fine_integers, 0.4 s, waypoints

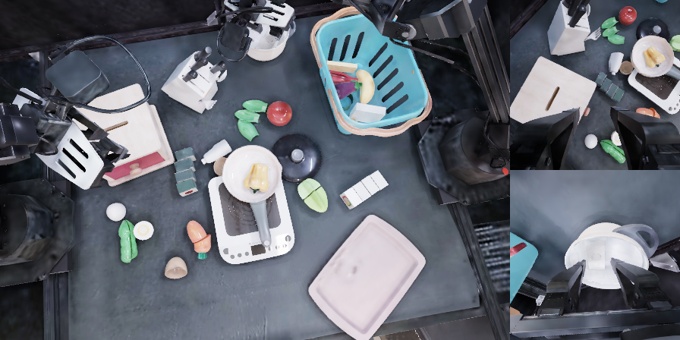R 365 -100 38, 2 -25 -97, 66 73 -17, 44. L 74 205 232, 25 -35 -90, -78 -63 2, 37. Camera -124 20 702, 24 -5 -97, -17 -99 1
36506,-10024,3786,10533,28227,-3457,4416,7353,20473,23196,25935,-12352,5708,3689

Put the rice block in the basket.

36317,-10205,2846,10590,28231,-3666,3026,7353,20473,23195,25956,-12345,5731,3546
